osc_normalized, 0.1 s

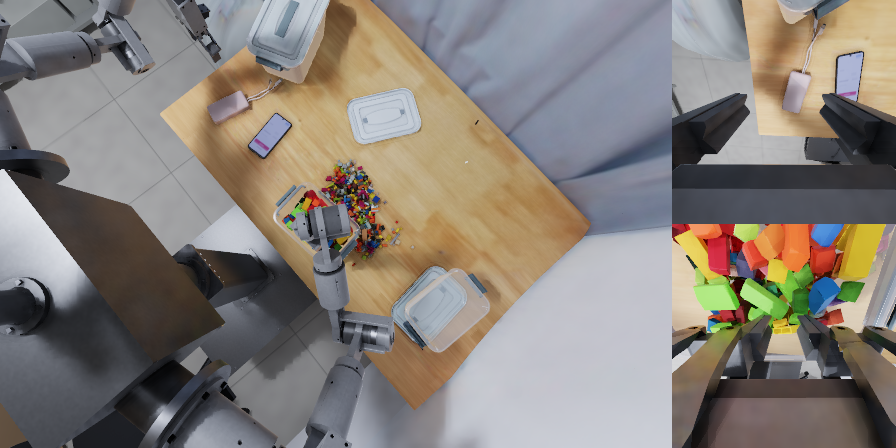R 267 -112 122, 0 1 -100, 10 -99 -1, 30. L 396 491 261, -1 4 -100, 2 -100 -4, 74. Camera 263 -215 1100, 9 9 -99, 75 -66 1

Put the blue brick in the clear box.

[0.024, -0.003, 0.070, -0.003, -0.002, 0.003, 0.13, 0.000, 0.000, 0.000, 0.000, 0.000, 0.000, -1.00]
